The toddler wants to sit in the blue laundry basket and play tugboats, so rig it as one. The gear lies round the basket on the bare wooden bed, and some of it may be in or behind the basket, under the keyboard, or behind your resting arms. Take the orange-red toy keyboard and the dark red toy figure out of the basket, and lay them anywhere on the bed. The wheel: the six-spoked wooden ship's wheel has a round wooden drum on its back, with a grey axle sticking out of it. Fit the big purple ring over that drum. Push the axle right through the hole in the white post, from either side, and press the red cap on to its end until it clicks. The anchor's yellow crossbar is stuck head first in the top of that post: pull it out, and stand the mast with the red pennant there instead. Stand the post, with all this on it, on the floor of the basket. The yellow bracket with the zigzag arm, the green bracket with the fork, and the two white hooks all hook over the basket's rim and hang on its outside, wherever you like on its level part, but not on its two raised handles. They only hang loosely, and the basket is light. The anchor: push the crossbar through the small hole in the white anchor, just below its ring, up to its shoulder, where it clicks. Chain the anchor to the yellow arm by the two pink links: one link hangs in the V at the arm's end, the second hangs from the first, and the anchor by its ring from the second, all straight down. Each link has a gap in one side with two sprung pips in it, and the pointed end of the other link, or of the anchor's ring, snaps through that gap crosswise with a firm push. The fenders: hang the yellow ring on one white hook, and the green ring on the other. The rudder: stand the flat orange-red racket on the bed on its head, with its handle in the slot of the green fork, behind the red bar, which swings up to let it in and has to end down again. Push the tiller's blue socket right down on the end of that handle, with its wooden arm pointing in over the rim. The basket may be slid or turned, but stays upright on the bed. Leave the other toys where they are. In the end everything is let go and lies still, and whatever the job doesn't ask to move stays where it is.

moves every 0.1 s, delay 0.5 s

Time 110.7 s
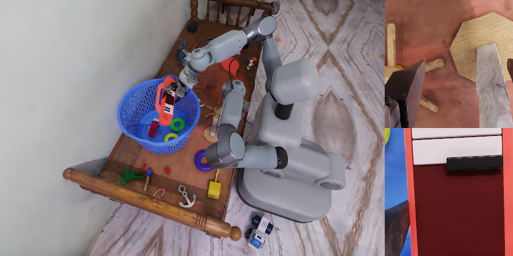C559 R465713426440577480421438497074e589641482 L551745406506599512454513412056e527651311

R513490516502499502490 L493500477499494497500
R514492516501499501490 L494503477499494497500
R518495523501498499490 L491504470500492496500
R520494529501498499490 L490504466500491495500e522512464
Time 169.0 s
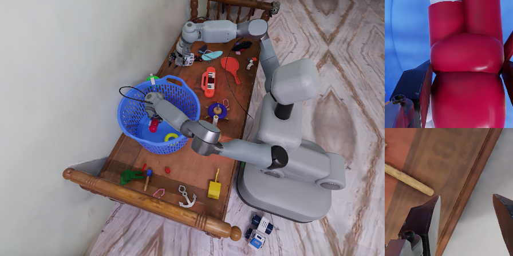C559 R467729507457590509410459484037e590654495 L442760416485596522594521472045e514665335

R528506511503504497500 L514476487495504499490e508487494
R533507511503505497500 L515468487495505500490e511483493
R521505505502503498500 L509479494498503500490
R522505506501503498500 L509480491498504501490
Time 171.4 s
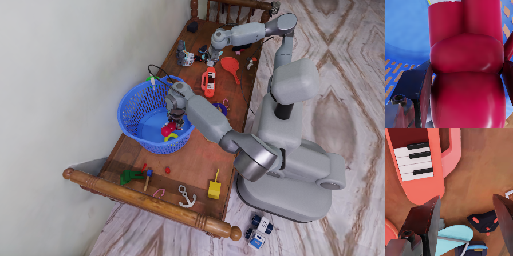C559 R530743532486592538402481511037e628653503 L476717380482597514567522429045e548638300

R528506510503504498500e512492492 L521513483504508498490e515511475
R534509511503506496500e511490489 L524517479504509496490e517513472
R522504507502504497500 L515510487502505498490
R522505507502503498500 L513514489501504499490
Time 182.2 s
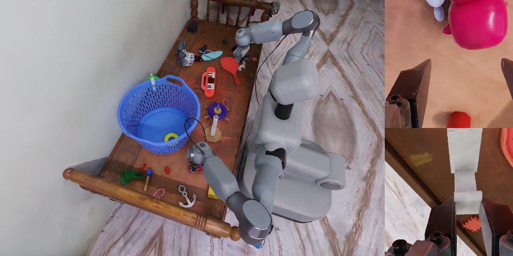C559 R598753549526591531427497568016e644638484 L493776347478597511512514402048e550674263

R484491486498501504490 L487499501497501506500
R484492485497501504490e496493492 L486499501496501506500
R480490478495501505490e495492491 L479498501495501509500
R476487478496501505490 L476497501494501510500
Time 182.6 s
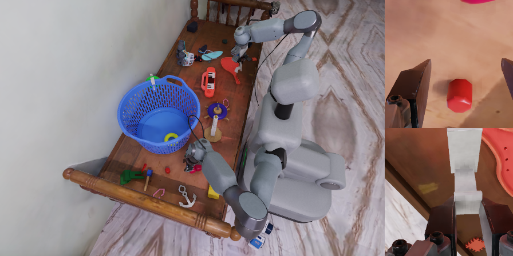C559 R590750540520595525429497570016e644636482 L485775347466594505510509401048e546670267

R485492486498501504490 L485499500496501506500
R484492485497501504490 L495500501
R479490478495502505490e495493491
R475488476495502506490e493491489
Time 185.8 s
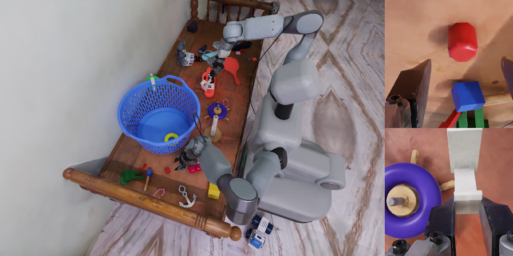C559 R527723472467592477443500582016e633624463 L473774347451587497508500400048e540664276

R491496490498500502490e495497492
R493497493499500502490
R494497495
R495497494499500501490
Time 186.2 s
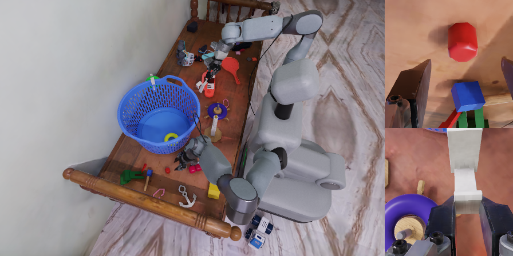C559 R521721466462589474445500583016e631623462 L473774347451587497508500400048e540664276

R495498495
R494497496499501501490
R494497495499501502490
R496498497
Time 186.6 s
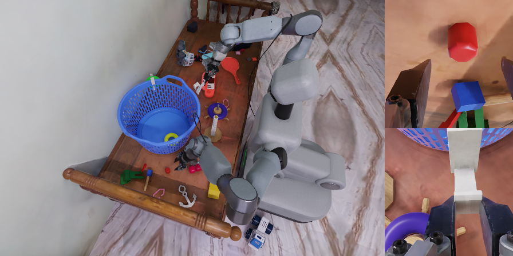C559 R518719463459587473445500583016e630623460 L473774347451587497508500400048e540664276

R499499498
hold
hold
hold
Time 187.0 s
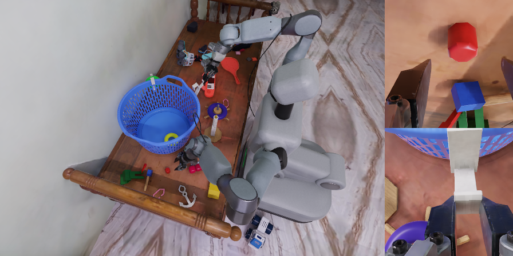C559 R516719460458586471446501584016e630623460 L473774347451587497508500400048e540664276

R498501499
R496503498
R495504496
R495504496
R495504497
R495505497500500501490
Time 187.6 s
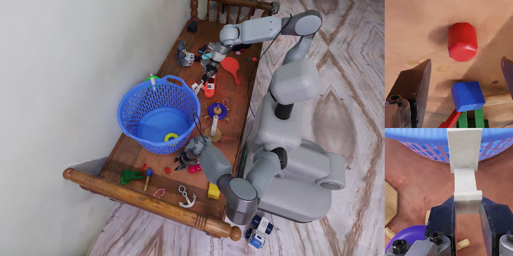C559 R515718460457586471446501584016e629623460 L473774347451587497508500400048e540664276

R495504497
R498506498
R498507499
R499508499
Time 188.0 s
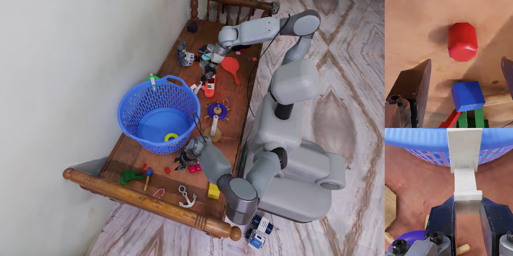C559 R513720458457586471446501584016e627623460 L473774347451587497508500400048e540664276

R499508498
R499508498
R499508498e499503508
R499505499e500503508
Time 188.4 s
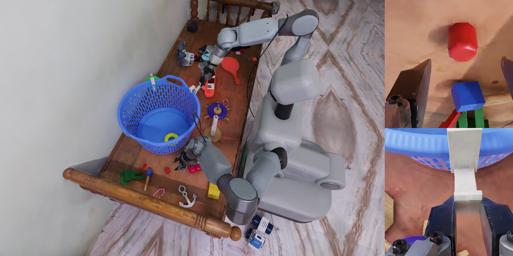C559 R512722458456585472446500584016e626623461 L473774347451587497508500400048e540664276

R501505500499500501490
R501506501498500502490
R502508501
R502509501499500501490
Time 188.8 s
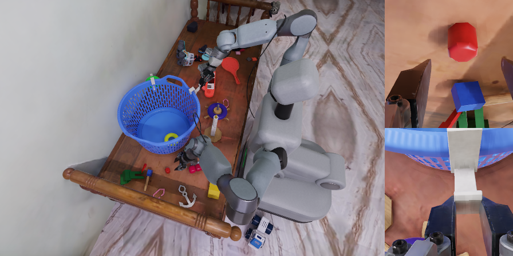C559 R511725457456585472446500584016e625623462 L473774347451587497508500400048e540664276

R502509501499500502490
R502509501
R502507501499500501490
R501504501499500501514
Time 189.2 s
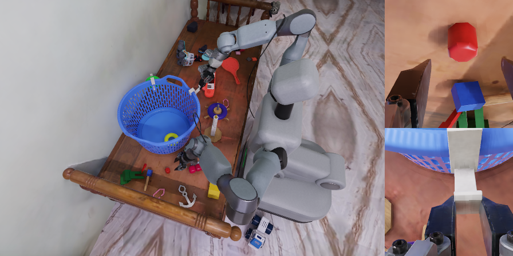C559 R511727457455584470446501584016e625624465 L473774347451587497508500400048e540664276

R501503501499500500512
R501501501500500500510
hold
hold
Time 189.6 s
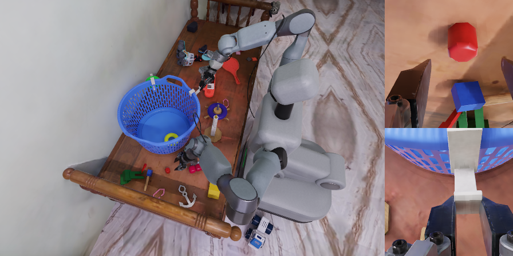C559 R511729457453582469445500584016e626625467 L473774347451587497508500400048e540664276

hold
hold
hold
hold
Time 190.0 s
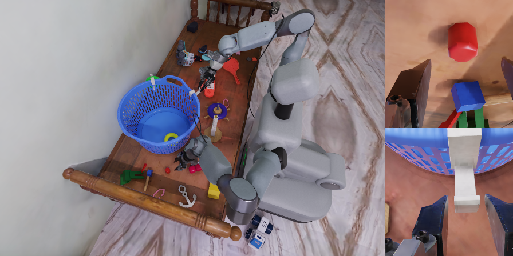C559 R512730457452582469445500584027e627625467 L473774347451587497508500400048e540664276

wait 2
R507483503
R515466507500499499500
R500471494502494500500
R484485479504490499500
R480493470504488498500
R478496471504488499516e471499500
R478499471504488499516e470501502
R478499470503489498511
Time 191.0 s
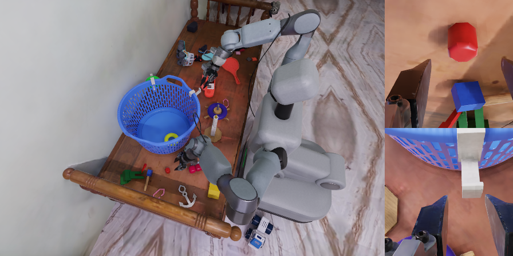C559 R514721457454583468443500582027e629625465 L473774347451587497508500400048e540664276

R484499480502493498500
R484499480502493499500
R480500475503490499500e472505503
R477500469504488498500e466507503
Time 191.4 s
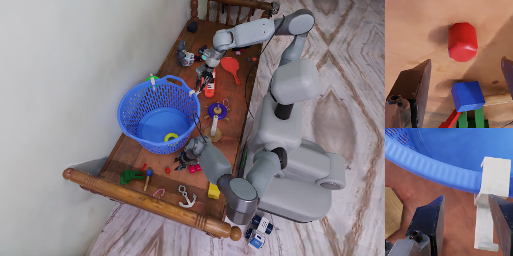C559 R506720444463586465428497569041e618624463 L473774347451587497508500400048e540664276

R484499478501492499500
R484500479502492499500
R481504475503490498500
R477505468503488499500e463512497
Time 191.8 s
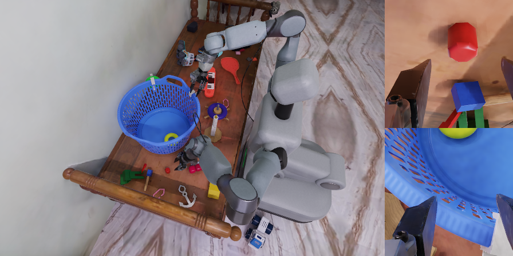C559 R500720436469588465421496561042e609624462 L473774347451587497508500400048e540664276

R484502481502493500500e476512508
R485505479501492499500
R482510475503489498500
R479515470503488498500
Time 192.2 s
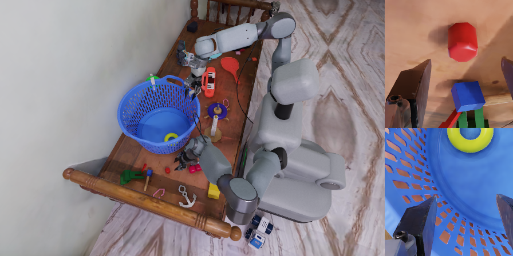C559 R493721426476590464413497549042e598627461 L473774347451587497508500400048e540664276

R486507482502493499500e475516506
R488513487502493499500e476519512
R486520480501491499500
R486528476502489498500
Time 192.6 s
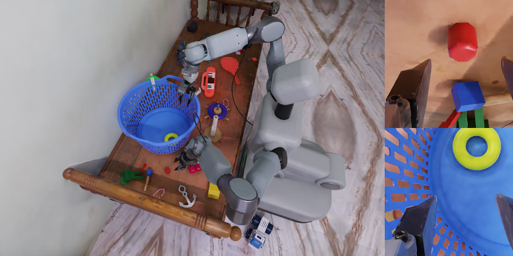C559 R486724418483592465407496537042e586631460 L473774347451587497508500400048e540664276

R491517484501493499500e476519502
R493520491501495499500e480521511
R494527490500493499500
R495535487501492498500
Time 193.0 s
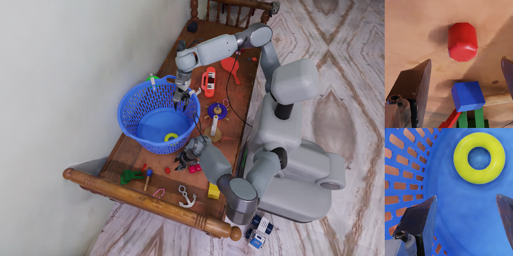C559 R480732410489594467403497523042e573639459 L473774347451587497508500400048e540664276

R496523491501495499500
R497523495501496499500e484523510
R496530496502495499500e481530514
R499535490500494498500
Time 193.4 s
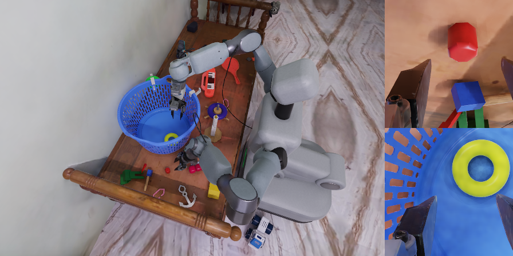C559 R477740406493595468401497514042e565645459 L473774347451587497508500400048e540664276

R499523492500496499500
R498519495501497499500
R498519497501497499500e488522507
R500519497501497499500e489525511
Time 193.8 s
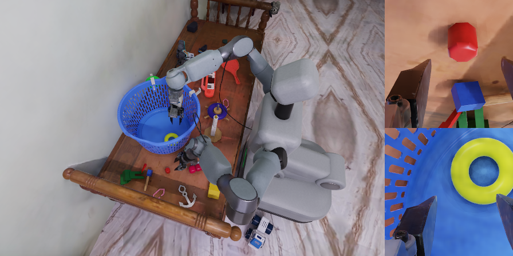C559 R475752405497596471400498506042e558653459 L473774347451587497508500400048e540664276

R500513494499498499500
R499510494499498499500
R499509496
R499508498500498500500e495514506
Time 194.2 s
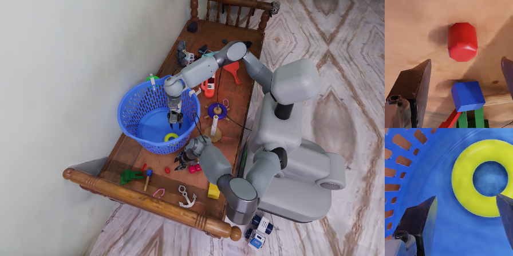C559 R475762403499597474400499500042e553660460 L473774347451587497508500400048e540664276

R499508498e495515507
R501507495499499499500
R500507497
R500505498
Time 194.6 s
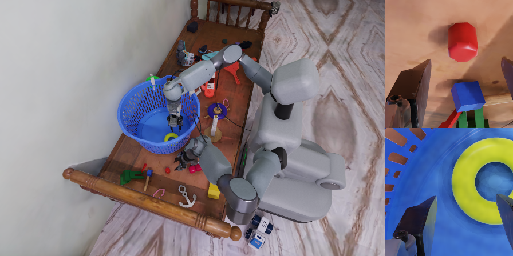C559 R475766402501596473400500498042e550666462 L473774347451587497508500400048e540664276

R500502498e497508503
Re498507503
R500500497
hold
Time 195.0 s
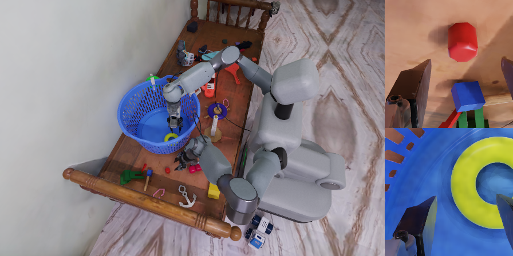C559 R474769402502596473400500495042e549670463 L473774347451587497508500400048e540664276

hold
hold
hold
R500512501500498500500
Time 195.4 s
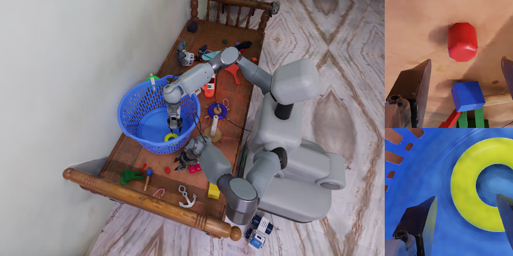C559 R474770402502596473400500495042e548672464 L473774347451587497508500400048e540664276

R500524504500497500500
R501530503500497499500
R501526501e494522506
R500521499e495522507
R501510497
R500508497
R499509498
